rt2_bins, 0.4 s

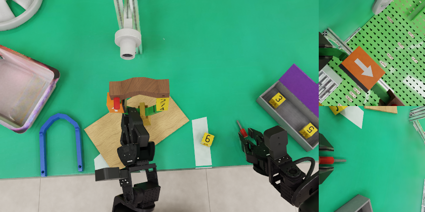R 434 -266 24, 74 27 -62, 34 -94 -1, 27. L 488 74 125, 98 15 14, 1 -71 70, 12. Camera 207 4 978, 33 -1 -94, -4 -100 0

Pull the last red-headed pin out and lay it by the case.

0 126 163 188 167 131 116 188 128 128 128 128 128 128 255
